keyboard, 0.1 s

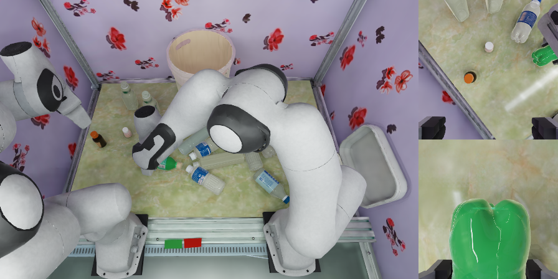R -234 902 399, -4 98 -20, 20 20 96, 58. L -467 653 450, -2 100 -2, 79 0 -61, 76. Camera 938, -1 87 48, 100 2 0

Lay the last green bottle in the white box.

R> r16 w1 x3 L> x1
